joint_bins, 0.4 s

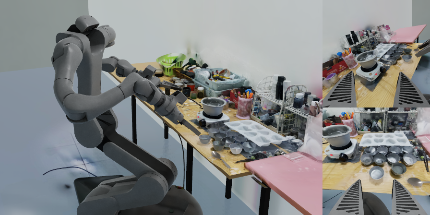R joints -52 -50 -40 -126 79 -61 -22, 533 1 84, 51 52 -69, 71 -71 -1, 84. L joints 157 -2 -7 -167 13 24 -12, 362 253 158, 93 -2 -37, -12 -96 -26, 119. Camera 958 -1606 799, -32 88 -34, 94 34 0

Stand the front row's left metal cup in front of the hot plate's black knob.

138 129 116 135 122 129 139 180 128 128 128 128 128 128 128 253
